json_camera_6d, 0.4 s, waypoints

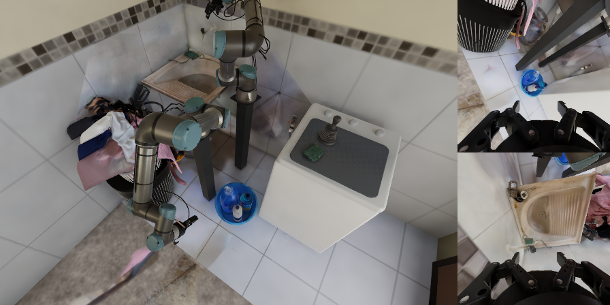R -110 -900 1409, -36 26 90, -67 60 -44, 88. L -207 390 1194, 36 3 93, 73 -63 -26, 87. Camera 1001, 0 -61 -79
{"right": {"position": [-0.110, -0.900, 1.409], "rotation": [0.650, 0.759, 0.040, -0.671, 0.598, -0.439], "gripper": 0.088}, "left": {"position": [-0.207, 0.390, 1.194], "rotation": [-0.580, -0.777, 0.245, 0.731, -0.629, -0.264], "gripper": 0.087}}

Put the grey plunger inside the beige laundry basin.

{"right": {"position": [-0.110, -0.900, 1.409], "rotation": [0.650, 0.759, 0.040, -0.671, 0.598, -0.439], "gripper": 0.088}, "left": {"position": [-0.183, 0.408, 1.240], "rotation": [-0.655, -0.712, 0.252, 0.676, -0.701, -0.225], "gripper": 0.087}}
